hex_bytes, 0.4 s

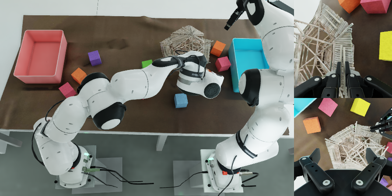R 411 859 760, -22 97 -9, -60 -21 -77, 87. L 286 1050 630, 6 69 72, 49 61 -62, 10. Camera 1197, 1 92 39, 100 -1 0

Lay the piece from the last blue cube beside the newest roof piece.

8008008008008008000028A38375BD8127F97F96EE
